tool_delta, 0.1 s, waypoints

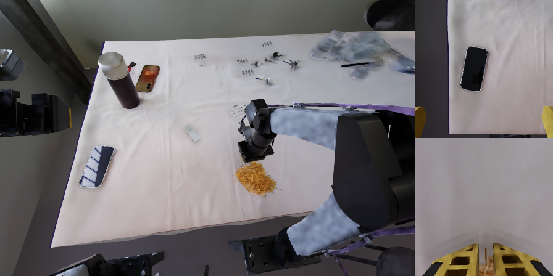R 183 572 255, 0 100 -1, 97 0 23, 7. L -303 273 184, -6 90 44, 99 0 13, 93. Camera 584, 5 86 51, 100 -6 0

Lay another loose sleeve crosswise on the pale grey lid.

R500500500500501499499 L500500500
